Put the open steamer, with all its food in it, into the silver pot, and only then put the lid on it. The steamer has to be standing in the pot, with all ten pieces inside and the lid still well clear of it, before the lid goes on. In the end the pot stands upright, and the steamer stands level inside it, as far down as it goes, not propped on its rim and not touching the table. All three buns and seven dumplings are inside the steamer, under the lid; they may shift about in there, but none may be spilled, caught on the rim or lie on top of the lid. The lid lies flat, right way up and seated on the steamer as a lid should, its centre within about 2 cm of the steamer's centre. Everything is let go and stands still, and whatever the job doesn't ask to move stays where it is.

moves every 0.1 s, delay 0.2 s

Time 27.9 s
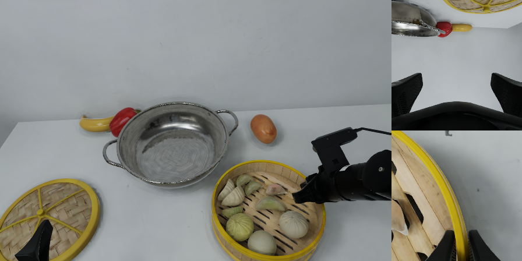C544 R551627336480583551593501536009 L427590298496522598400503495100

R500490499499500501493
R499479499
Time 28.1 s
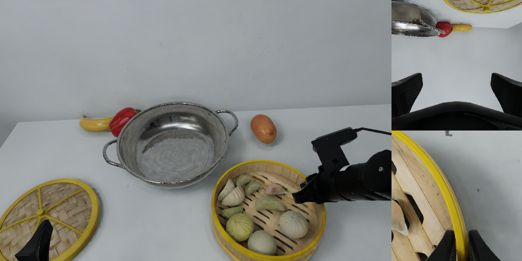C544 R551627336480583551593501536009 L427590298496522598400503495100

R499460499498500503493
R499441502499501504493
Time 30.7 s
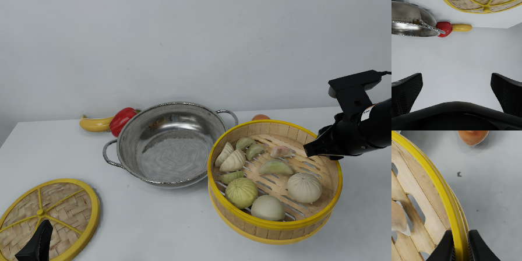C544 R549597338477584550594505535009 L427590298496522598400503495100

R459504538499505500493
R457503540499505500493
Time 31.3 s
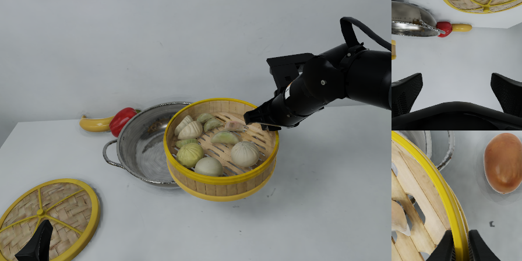C544 R528598357480585550596507527009 L427590298496522598400503495100

R458506540501504499493
R462509536501504499493
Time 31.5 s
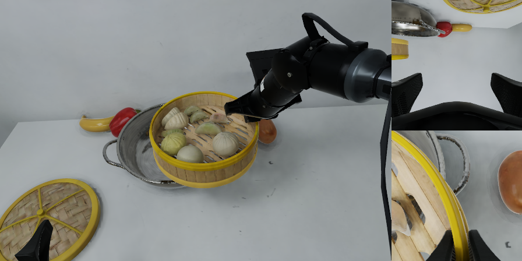C544 R521598364482585550597507524009 L427590298496522598400503495100

R465510533501504499493
R475508525501503499493
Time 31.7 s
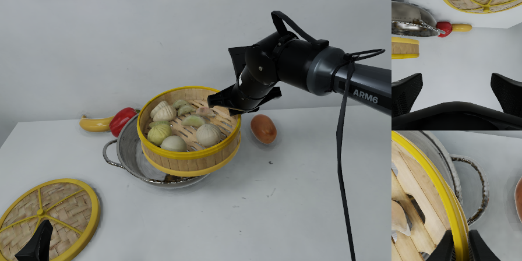C544 R513600370483585550597507522009 L427590298496522598400503495100

R483505519
R493501511
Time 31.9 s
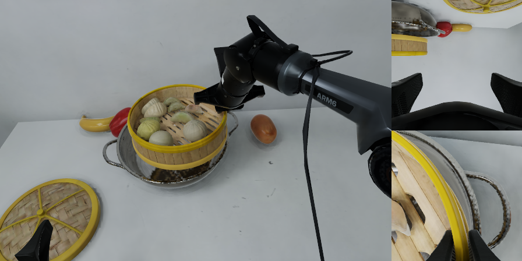C544 R507603376484585550598507519009 L427590298496522598400503495100

R498497506
R500495503
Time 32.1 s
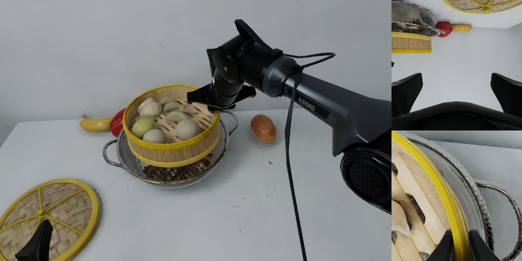C544 R504605378484586549598507518009 L427590298496522598400503495100

R500494503
R500495503
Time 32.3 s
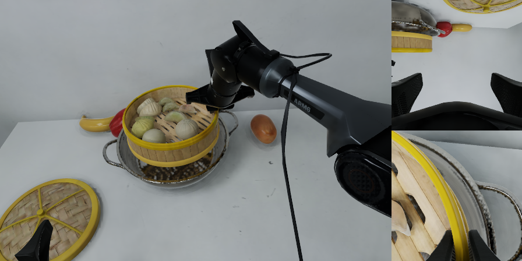C544 R504605378485586549598507518009 L427590298496522598400503495100

R500495503
R500495503
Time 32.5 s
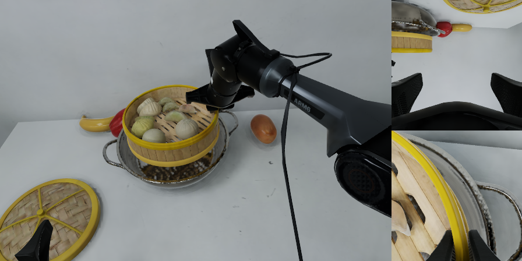C544 R504605378485586549598507518009 L427590298496522598400503495100

R500496503
R499497502
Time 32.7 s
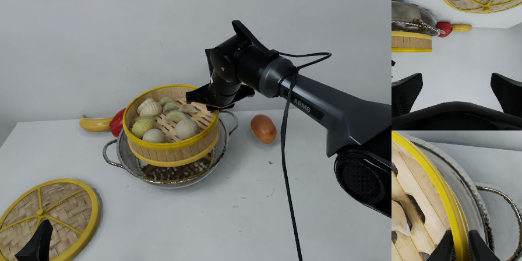C544 R504605379485586549598506518009 L427590298496522598400503495100

R499498501
R499498501
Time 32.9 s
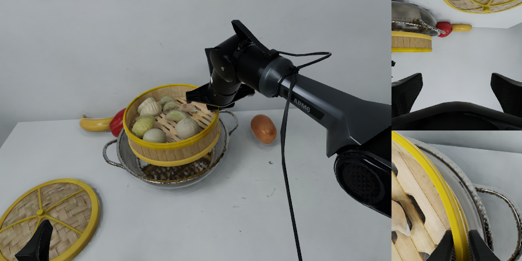C544 R504604379486586550598506518009 L427590298496522598400503495100

R497511500
R496524499501500502493
R497522498
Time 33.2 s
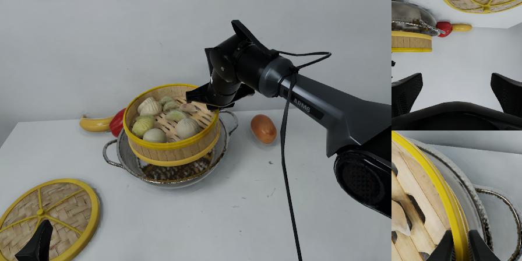C544 R504604379486585550598506518009 L427590298496522598400503495100

R498526497
R499524498500500501493
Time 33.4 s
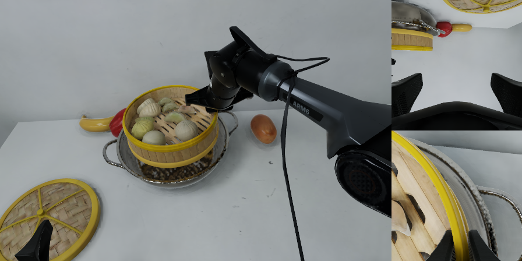C544 R504608379485584551598507518009 L427590298496522598400503495100

R499523499
R500517499
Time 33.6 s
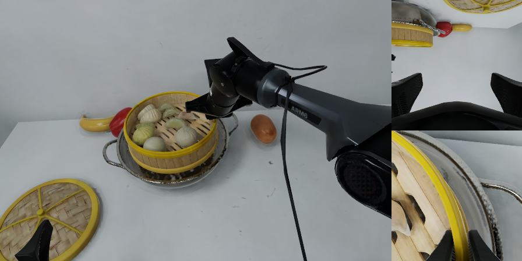C544 R503612379484584551598507518009 L427590298496522598400503495100

R500515499
R500515499
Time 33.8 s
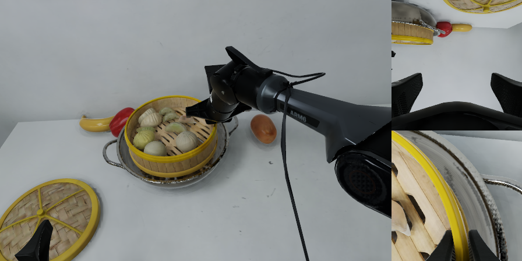C544 R503615379484584552598508518009 L427590298496522598400503495100

R501517498
R501518498
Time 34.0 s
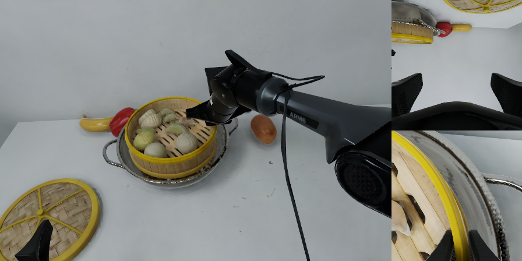C544 R503616379483584552598508518009 L427590298496522598400503495100

R501518498
R501518498
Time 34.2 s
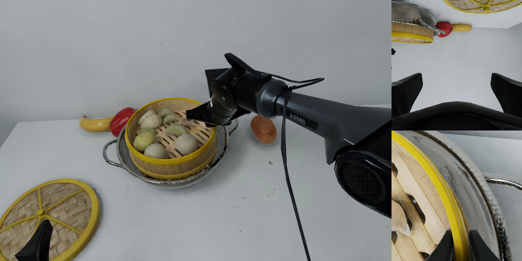C544 R503617379483583553598508518009 L427590298496522598400503495100

R502517497
R502515497
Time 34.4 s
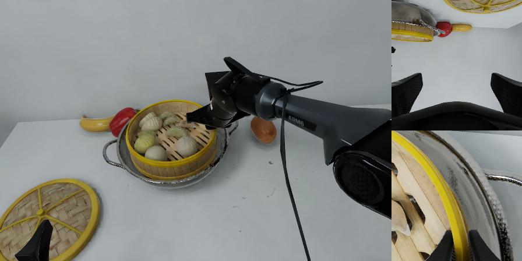C544 R503619379483583552598508518009 L427590298496522598400503495100

R502512498
R501510498
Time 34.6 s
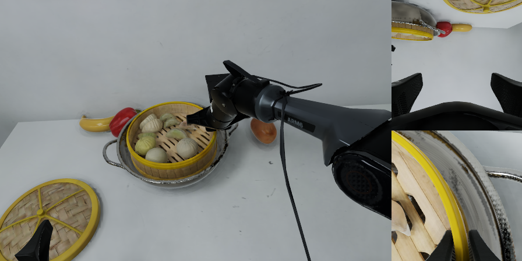C544 R503620379483583552598508518009 L427590298496522598400503495100

R501508498
R501508498
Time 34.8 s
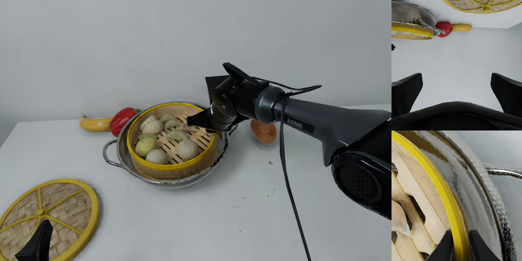C544 R503621379483584552598508519009 L427590298496522598400503495100

R502508498
R501507498
R501507498
R501505498
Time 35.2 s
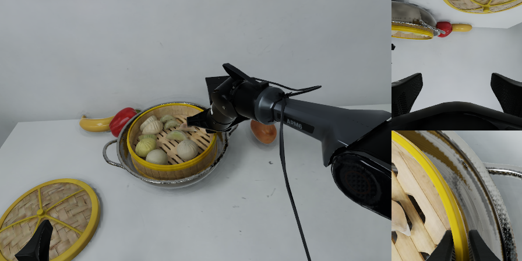C544 R503622379483584552598508518009 L427590298496522598400503495100

R501503499
hold
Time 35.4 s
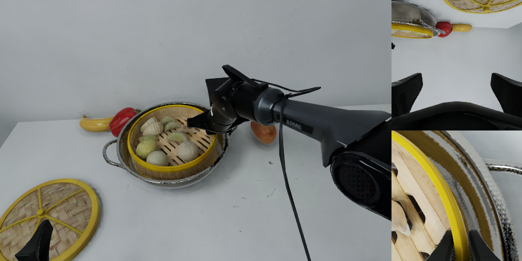C544 R503622378483584552598508518009 L427590298496522598400503495100

hold
hold
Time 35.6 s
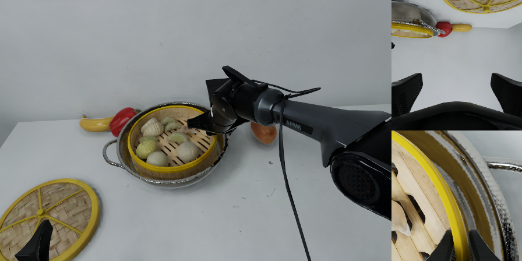C544 R503623378483584552598508518009 L427590298496522598400503495100

R501500500500500500514 L499501501498500501500
R501500500500500500513 L498501502496499503500
R501501499500500500509 L497502503492499504492
R504507497498499498500 L497502504490499505492
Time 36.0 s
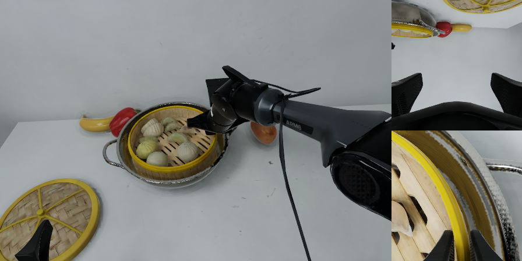C544 R502621379482582554598510518020 L427590298496523597400502495100

R505499496497499497500 L497502505489499505491
R505489496497499497500 L496502506488499505495
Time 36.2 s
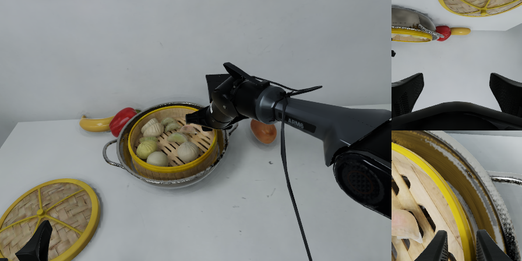C544 R502620380481582554598511518020 L426590298495527596400499495095

R505473495498500497500 L496502506488500505493
R504460495 L497502507488500505495
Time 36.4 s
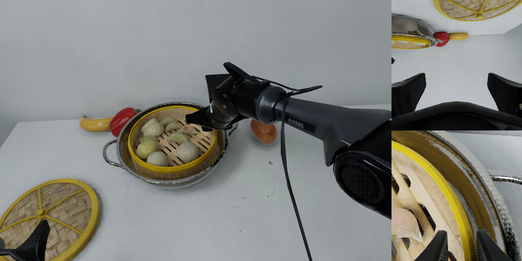C544 R502619379481582554598510518020 L426591299494532594400495495089

R507458487 L496503507488500505492
R510463478 L495503507488500505494
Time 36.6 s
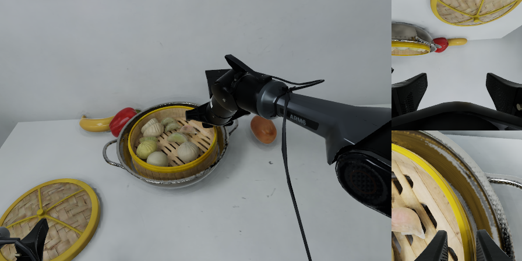C544 R503615379482583553598510518020 L425591300493539592400493495085

R519476491504499498513 L495504508488501505492
R529489507510498496513 L495504509487501505495
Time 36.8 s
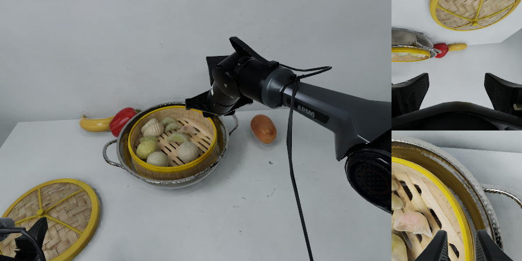C544 R503606378482582555598510518020 L425592301492544589401490496080

R535495519516496495515 L494504509487502504493
R539494526520495495510 L494504510487502504495
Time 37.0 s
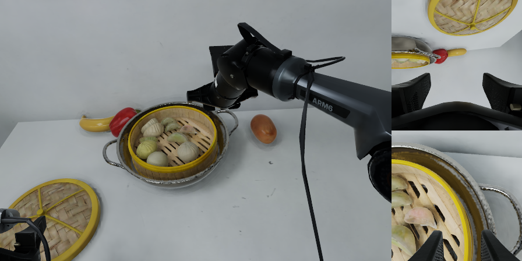C544 R505600376481580557598510519029 L424593302491550586401487498075

R538491522521492496514 L494505510488503503492
R534488516521490497511 L495506511488503501494
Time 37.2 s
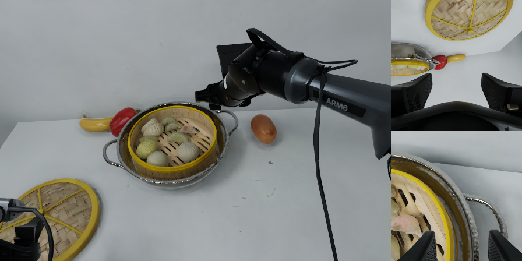C544 R512599380481573566597504523041 L423593304489558581402482500069

R527489506519487498515 L496506512488504500492
R523491499518486498510 L496506513488505500495
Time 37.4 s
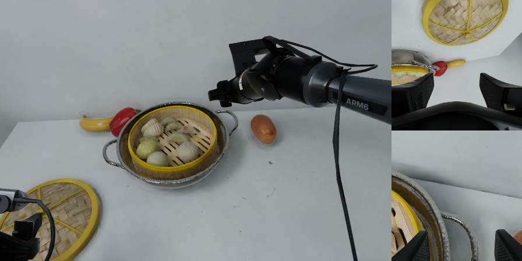C544 R516598382479567571596501527048 L422594305489562578402481502065

R517493489516483498514 L495507513488505499493
R513496482515482499510 L495508514488505499495
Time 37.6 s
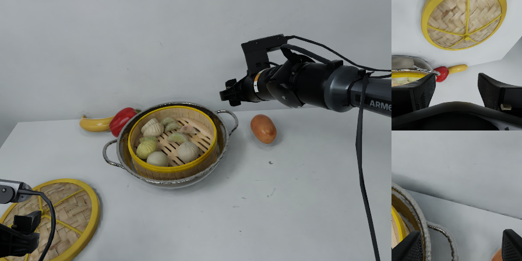C544 R521595383474559577594498533058 L421595307491567574402480506060

R507498473512480500515 L494510515488505498492
R504500466511479501510 L494511515488505498494
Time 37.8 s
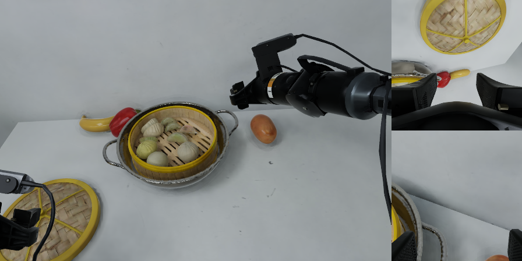C544 R524593381465550579590493544069 L420597309493573568403480511055

R501503457508478503514 L493513515489505497492
R498505451506478504510 L492515516489505496495
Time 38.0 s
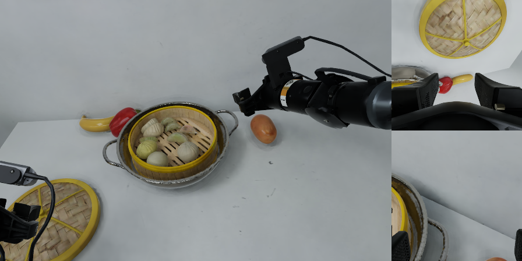C544 R524592377458545579586491551076 L419598311494577564403481514051

R497505446504479505515 L491518516489506495500
R495506441503478506511 L491520517490507495500
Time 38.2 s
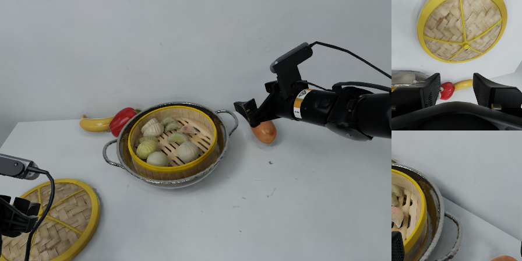C544 R524592370447540575579490561085 L417600313497581559403483518046

R494505437501478507506 L490524517490507494500
R494504434500479508500 L489525517491507493500
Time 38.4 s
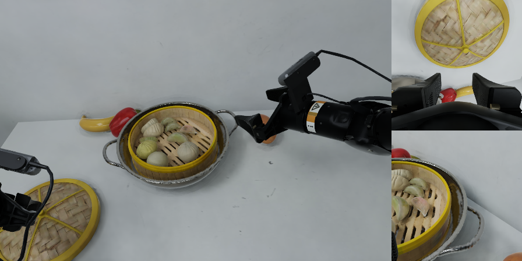C544 R523592359435536567569491572097 L415605317501586551404487524045

R495503437498481508500 L490525516493506493500
R496503441497483508500 L491524514494506493500
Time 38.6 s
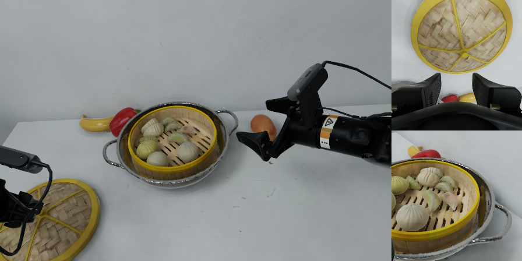C544 R522592348425532558559493580098 L413609319506589546405491529045

R497503455497488507500 L494519511496504494500
R498503467497491505500 L496513508498503495500
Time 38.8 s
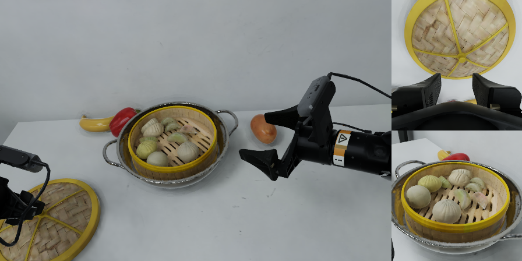C544 R521591340420529552553495585098 L411613321509590543405494531045

R500503483498496503500 L499507505499501496500
R502504492 L501502503500500497500
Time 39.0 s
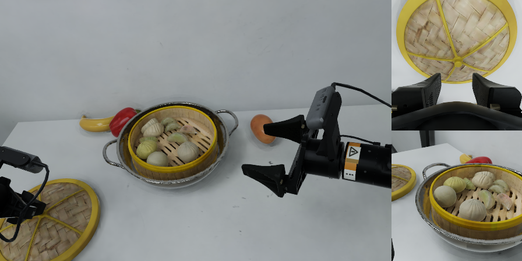C544 R520591333415526546547499588098 L410616323511591541406497534045

R503505497 L501500502
R503506498
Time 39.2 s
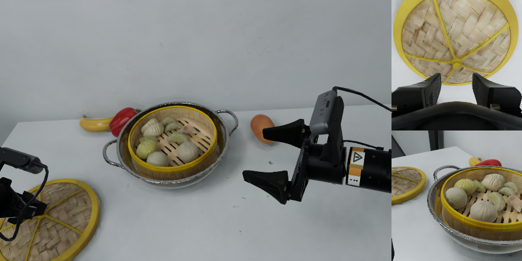C544 R520591330413524543544500590098 L409617323513591540406498535045

R502506499
R502506499 L502500501
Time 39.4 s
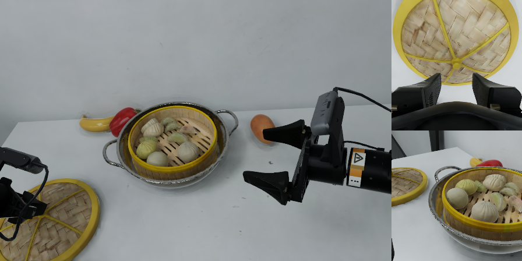C544 R520591330413524543544500590098 L409617324513591540406498535045

R502504499
R502503500
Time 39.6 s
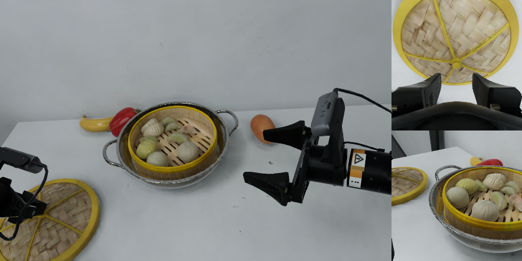C544 R520591330413524543544500590098 L410617324513590540406499534045

R501502500
hold
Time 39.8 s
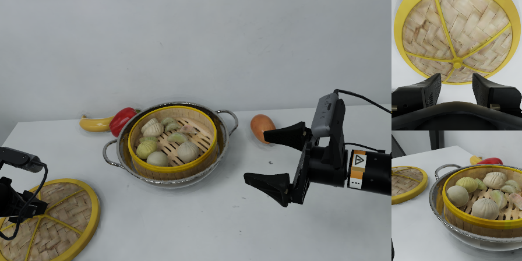C544 R520591330413525543545501589098 L410617324514590540406500534045

hold
hold
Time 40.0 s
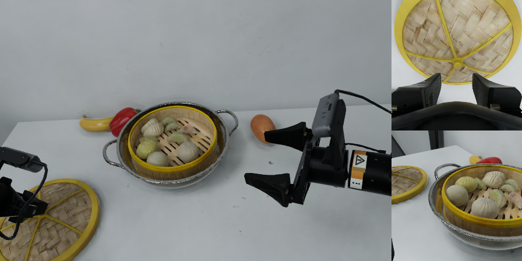C544 R520592330413525543545501589098 L410617324514590540406500534045

L498508500
L497515499
L497522499
L497527498
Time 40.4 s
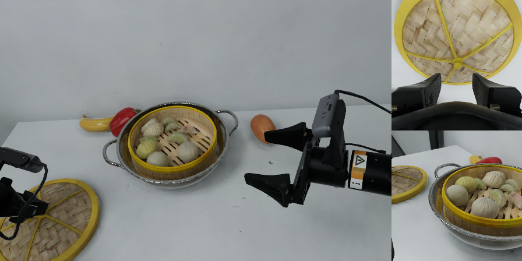C544 R520592330413525543545501589098 L410618324515590540406501534045

L497523498
L498517498
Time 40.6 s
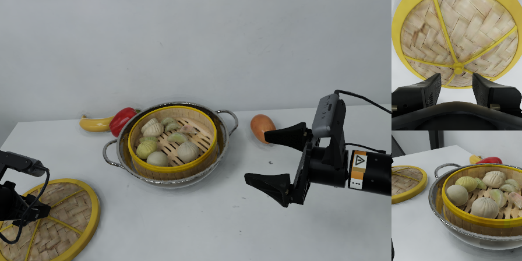C544 R520592330413525543545501589098 L410621324516590540406502535045

L498509498
L499505498
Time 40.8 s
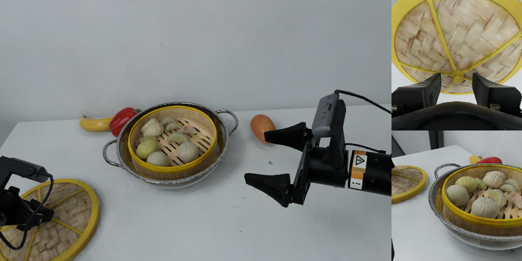C544 R520592330413525543545501589098 L410625324516590540406501535045

L499503498
L499503497
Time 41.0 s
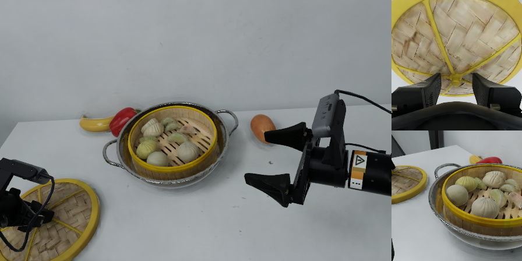C544 R520592330413525543545501589098 L409626324515590541406500535045

L499503497
L500503497
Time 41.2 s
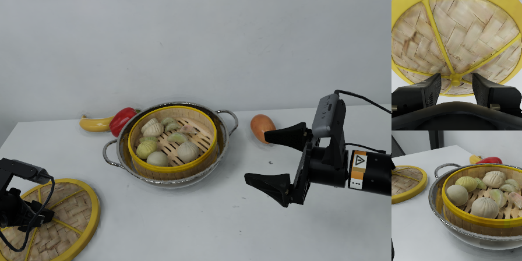C544 R520592330413525543545501589098 L409626324515590541406500535045

L500503498
L500502499
hold
